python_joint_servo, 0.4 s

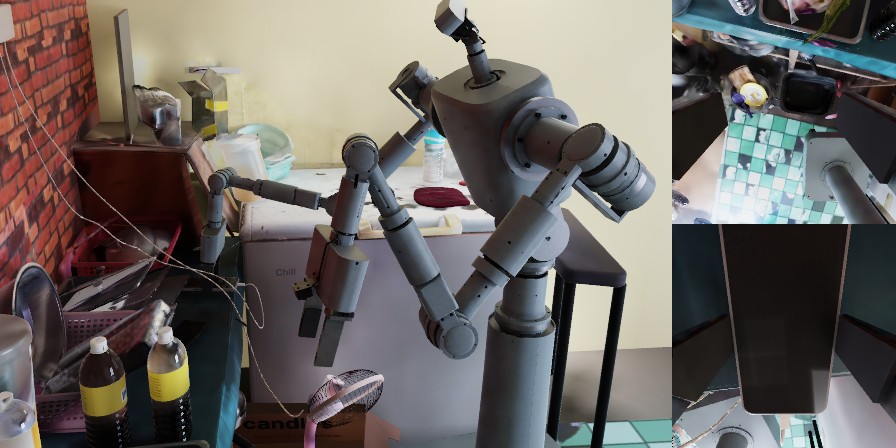R joints 156 -79 -55 -57 -14 91 -15, 651 -585 39, 11 -4 -99, -34 -94 0, 80. L joints -152 -89 102 -114 -9 139 -18, 602 413 358, 24 1 -97, 0 -100 -1, 88. Base. Head -29 49. Camera 867 1394 930, -27 -90 -34, -96 29 0
right.servo_j([2.714, -1.387, -0.965, -0.989, -0.253, 1.588, -0.264])
right.gripper.move(0.080)
left.servo_j([-2.659, -1.549, 1.784, -1.998, -0.160, 2.429, -0.306])
left.gripper.move(0.088)
base.move(0.000, 0.000, 0.000)
head.move(-0.506, 0.854)

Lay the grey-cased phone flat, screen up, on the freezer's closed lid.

right.servo_j([2.709, -1.379, -0.942, -1.040, -0.246, 1.641, -0.275])
right.gripper.move(0.069)
base.move(0.000, 0.000, 0.001)
